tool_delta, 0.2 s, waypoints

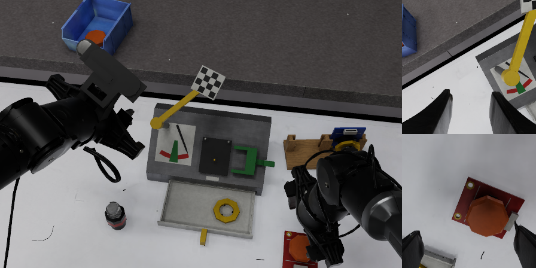R 175 684 296, -2 99 10, 24 10 -97, 78. L -128 518 419, 24 65 72, 77 33 -55, 33. Camera 758, 0 81 58, 100 0 0

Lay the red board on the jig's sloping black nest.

R499517513489498482501 L500500500500500500501
